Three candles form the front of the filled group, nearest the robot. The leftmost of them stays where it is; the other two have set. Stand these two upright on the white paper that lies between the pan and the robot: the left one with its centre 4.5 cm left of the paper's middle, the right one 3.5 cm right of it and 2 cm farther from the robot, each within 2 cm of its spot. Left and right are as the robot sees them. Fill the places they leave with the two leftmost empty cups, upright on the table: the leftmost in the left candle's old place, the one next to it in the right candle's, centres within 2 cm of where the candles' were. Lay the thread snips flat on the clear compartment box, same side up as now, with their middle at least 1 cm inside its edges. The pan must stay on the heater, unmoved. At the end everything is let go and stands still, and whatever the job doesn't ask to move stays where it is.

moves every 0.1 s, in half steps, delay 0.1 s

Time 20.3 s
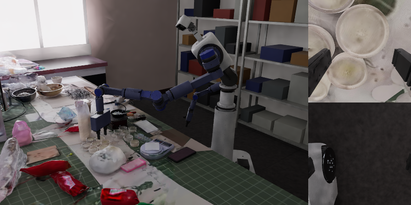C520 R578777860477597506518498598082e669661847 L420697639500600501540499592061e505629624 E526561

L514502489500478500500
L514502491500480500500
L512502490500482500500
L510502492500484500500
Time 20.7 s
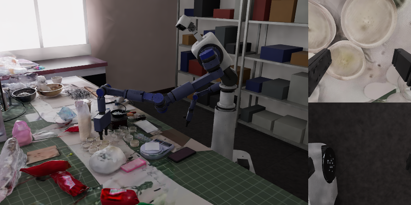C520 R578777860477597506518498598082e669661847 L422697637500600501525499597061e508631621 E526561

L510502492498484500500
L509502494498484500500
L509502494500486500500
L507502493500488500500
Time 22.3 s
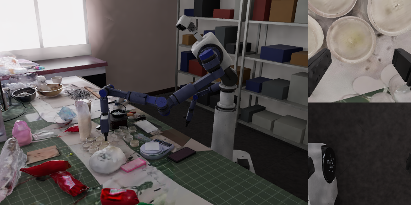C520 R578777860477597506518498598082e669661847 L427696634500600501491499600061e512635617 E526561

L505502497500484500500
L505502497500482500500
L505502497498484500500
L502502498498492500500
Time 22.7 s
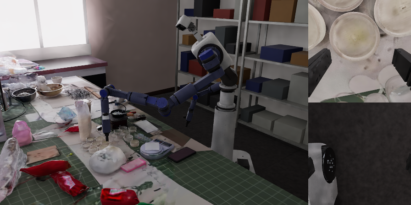C520 R578777860477597506518498598082e669661847 L428696633500600500478500598061e512635617 E526561

hold
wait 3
L501504496
L501504496
L500504498
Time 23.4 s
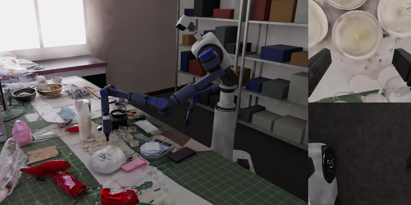C520 R578777860477597506518498598082e669661847 L428697633500600500477500597061e512636616 E526561

L501504496
L501504496
L501504496
L500504498
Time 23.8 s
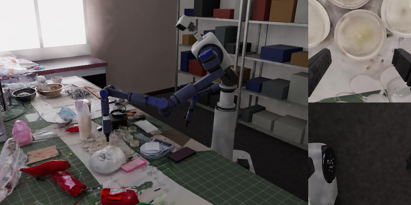C520 R578777860477597506518498598082e669661847 L428697632501600500477500597061e513636616 E526561

L500506500
L500508500
L500508500
L502506500
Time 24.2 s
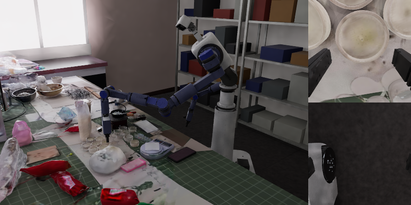C520 R578777860477597506518498598082e669661847 L428698631501600500477500597061e513636616 E526561

L502506500
L500506500
L500506500
L500506500
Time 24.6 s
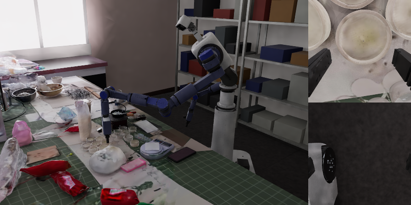C520 R578777860477597506518498598082e669661847 L428699631501600500476500597061e513636616 E526561

L500508500
L502508500
L502506500
L500506500
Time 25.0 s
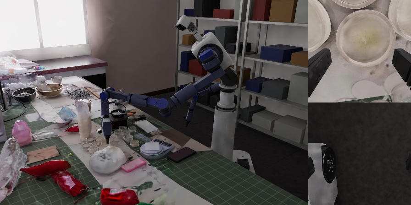C520 R578777860477597506518498598082e669661847 L428700631501600500476500597061e513636616 E526561

L500506500
L500506500
L500506500
L500506500
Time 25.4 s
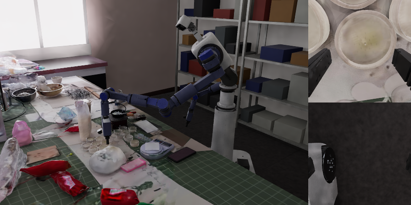C520 R578777860477597506518498598082e669661847 L428701631500600500476500597061e513637616 E526561

L502506500
L502506500
L500506500
L500506500
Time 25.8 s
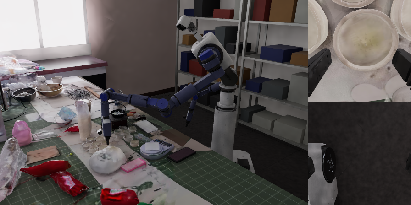C520 R578777860477597506518498598082e669661847 L428702631501600500476500597061e513637617 E526561

L500508500
L500506500
L502504500
L502506500
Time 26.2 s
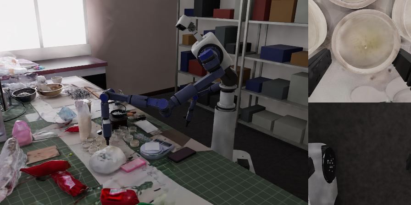C520 R578777860477597506518498598082e669661847 L428703631501600500476500597061e513637617 E526561

L500508500
L500506500
L500506500
L500506500
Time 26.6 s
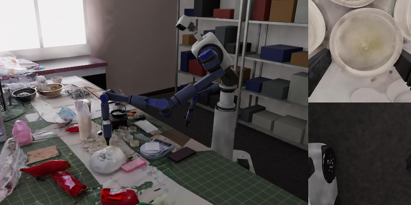C520 R578777860477597506518498598082e669661847 L428704631500600500476500597061e514637617 E526561

L502506500
L500506500
L500508502
L500506502
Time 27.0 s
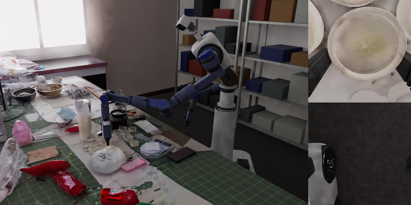C520 R578777860477597506518498598082e669661847 L428705631500600500476500597061e514637617 E526561

L502502500
hold
hold
hold
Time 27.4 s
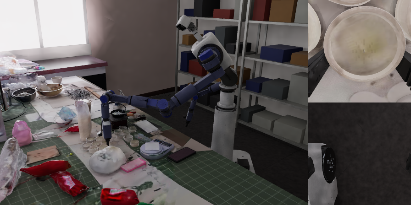C520 R578777860477597506518498598082e669661847 L428705631500600500476500597061e514637617 E526561

hold
L496502499
L492502498
L496502499500500500486
L498500500500500500486
L500502500500500500492
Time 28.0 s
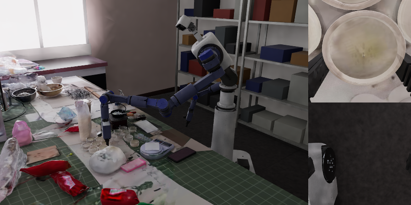C520 R578777860477597506518498598082e669661847 L428705631501600500476500597056e513637618 E526561

L500502500500500500492
L502502500500500500492
L502470500
L500438500
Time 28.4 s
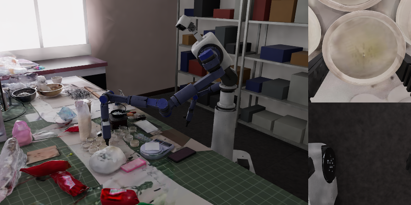C520 R578777860477597506518498598082e669661847 L428703632501600500477500597056e514637617 E526561

L529430510
L559432520500502500490
L577442523
L585446523500504500490
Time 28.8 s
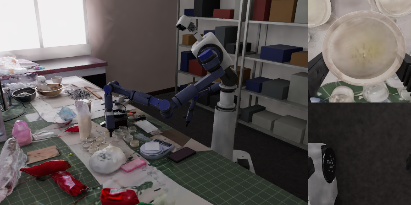C520 R578777860477597506518498598082e669661847 L437687636500600500478500598056e517638612 E526561

L587450523
L587450525500502498490
L587450525500504498490
L586448527
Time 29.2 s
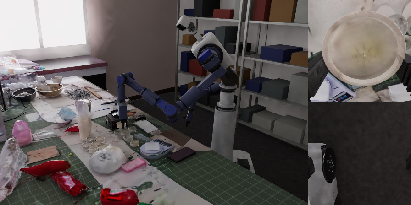C520 R578777860477597506518498598082e669661847 L456676641500600500480500598056e524642606 E526561

L581450524500504500490
L577452523e514490470
L544474513e508486471
L510496500
